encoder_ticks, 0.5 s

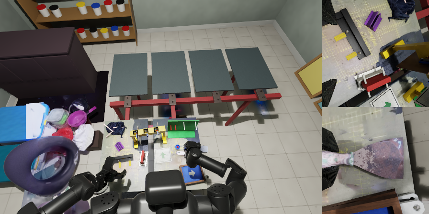R joints -28 -43 62 -113 -155 -66 -66, 344 -189 20, 1 9 -100, -99 14 1, 27. L joints -50 115 -88 -151 81 24 18, 244 303 182, 45 -21 -87, -42 -91 0, 95. Camera 66 -2 1351, 48 0 -88, -4 -100 -2
1726,1559,2752,759,282,1299,1298,27,1474,3360,1050,331,2971,2319,2257,95

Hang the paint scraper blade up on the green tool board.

1802,1394,2739,563,343,1443,1439,16,1474,3360,1050,331,2971,2319,2257,95
